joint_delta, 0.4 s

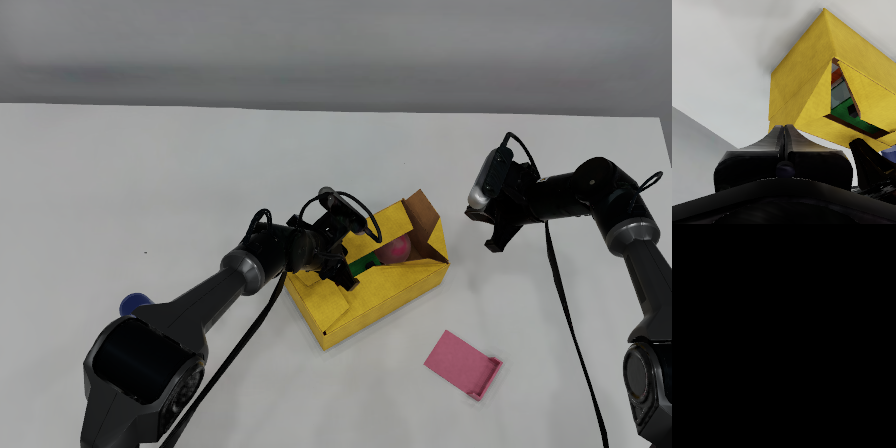R joints -3 118 -89 38 57 -82, 450 -169 201, 24 52 -82, -91 42 0, 0. L joints -30 122 -79 -19 28 34, 409 36 121, 32 -36 -88, 75 66 0, 0. Camera 37 43 1065, 41 0 -91, 2 -100 1

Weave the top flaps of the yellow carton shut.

L499504498498507501500
